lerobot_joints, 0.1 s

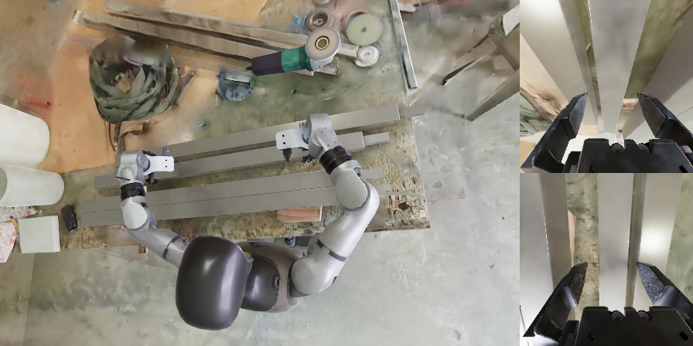R joints -97 -49 92 22 41 20 66, 320 -83 78, -7 33 -94, 99 14 -3, 70. L joints -80 83 -89 48 1 -15 -73, 255 427 80, -4 29 -95, -99 -12 0, 72. Camera 154 -205 857, 11 31 -94, 4 -95 -31
{"right_j1.pos": -97.1, "right_j2.pos": -49.0, "right_j3.pos": 92.4, "right_j4.pos": 22.3, "right_j5.pos": 40.8, "right_j6.pos": 20.2, "right_j7.pos": 66.3, "right_grip.pos": 85, "left_j1.pos": -80.3, "left_j2.pos": 83.4, "left_j3.pos": -88.8, "left_j4.pos": 47.9, "left_j5.pos": 0.7, "left_j6.pos": -15.2, "left_j7.pos": -73.5, "left_grip.pos": 88}

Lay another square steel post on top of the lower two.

{"right_j1.pos": -96.7, "right_j2.pos": -48.8, "right_j3.pos": 92.4, "right_j4.pos": 22.1, "right_j5.pos": 40.8, "right_j6.pos": 20.2, "right_j7.pos": 65.8, "right_grip.pos": 84, "left_j1.pos": -79.8, "left_j2.pos": 83.4, "left_j3.pos": -88.9, "left_j4.pos": 47.7, "left_j5.pos": 0.7, "left_j6.pos": -14.9, "left_j7.pos": -72.9, "left_grip.pos": 86}
